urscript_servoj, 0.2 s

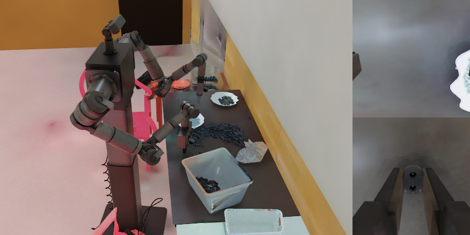R joints 138 -104 -124 -68 17 115 50, 387 -39 24, 0 -1 -100, -17 -99 0, 12. L joints -115 -87 105 -109 -13 135 -22, 444 420 100, -5 0 -100, 0 -100 0, 80. Camera 499 -1560 1294, -9 82 -56, 99 10 0
servoj([2.4102, -1.8177, -2.1581, -1.1944, 0.3026, 2.0051, 0.8768]) # right
rq_move(216) # right
servoj([-2.0090, -1.5233, 1.8381, -1.8991, -0.2251, 2.3478, -0.3782]) # left
rq_move(0) # left

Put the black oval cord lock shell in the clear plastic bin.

rq_move(250) # right
